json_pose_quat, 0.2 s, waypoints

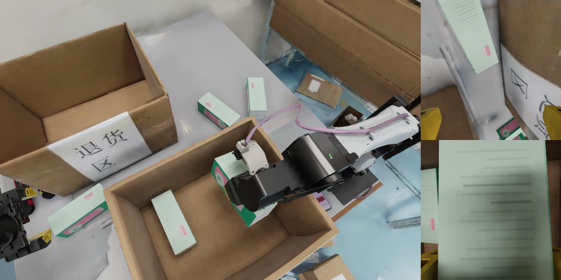R 108 -70 234, 39 23 -89, -2 -97 -25, 68. L 289 381 252, 41 -22 -89, 89 -11 44, 83. Camera 10 86 777, 40 -24 -88, -52 -86 0
{"right": {"position": [0.108, -0.070, 0.234], "rotation": [0.123, -0.973, 0.035, -0.194], "gripper": 0.068}, "left": {"position": [0.289, 0.381, 0.252], "rotation": [0.220, 0.741, 0.628, 0.088], "gripper": 0.083}}

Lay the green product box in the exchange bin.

{"right": {"position": [0.138, -0.054, 0.178], "rotation": [0.108, -0.959, 0.037, -0.259], "gripper": 0.027}, "left": {"position": [0.315, 0.417, 0.202], "rotation": [0.251, 0.675, 0.693, 0.034]}}
